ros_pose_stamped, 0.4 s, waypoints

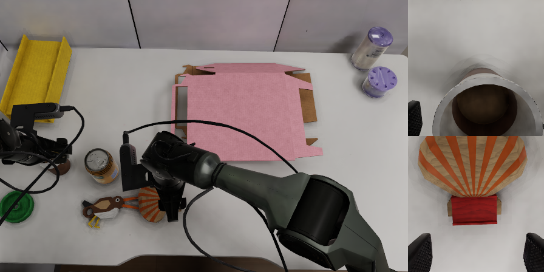R 222 70 89, 1 1 -100, 99 13 1, 64. L 305 362 90, 26 0 -97, 3 -100 0, 86. Camera 10 5 863, 40 -1 -91, 0 -100 1
right_pose: {position: {x: 0.2217, y: 0.0701, z: 0.0895}, orientation: {x: -0.659, y: -0.752, z: -0.007, w: 0.000}}
right_gripper: {position: 0.0643}
left_pose: {position: {x: 0.3049, y: 0.3624, z: 0.0901}, orientation: {x: -0.991, y: -0.014, z: -0.130, w: 0.001}}
left_gripper: {position: 0.0860}

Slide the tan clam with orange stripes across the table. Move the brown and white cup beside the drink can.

right_pose: {position: {x: 0.2193, y: 0.0683, z: 0.0511}, orientation: {x: -0.657, y: -0.753, z: 0.000, w: 0.000}}
right_gripper: {position: 0.0632}
left_pose: {position: {x: 0.3054, y: 0.3627, z: 0.0897}, orientation: {x: -0.992, y: -0.012, z: -0.129, w: 0.000}}
left_gripper: {position: 0.0851}
